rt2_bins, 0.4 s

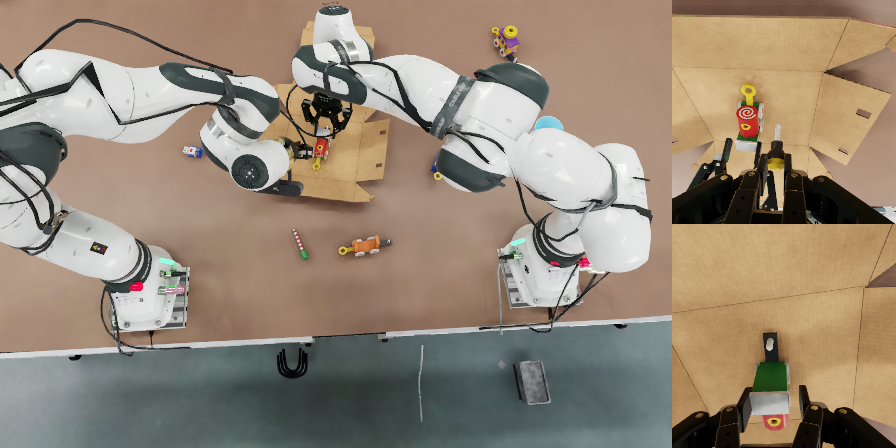R 368 27 61, -33 10 -94, -30 -95 0, 49. L 294 110 137, 58 -16 -80, 22 98 -4, 19. Camera -255 16 1139, 31 0 -95, -6 -100 -1

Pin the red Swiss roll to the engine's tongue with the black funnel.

0 128 128 128 128 128 128 113 133 111 123 131 113 119 255
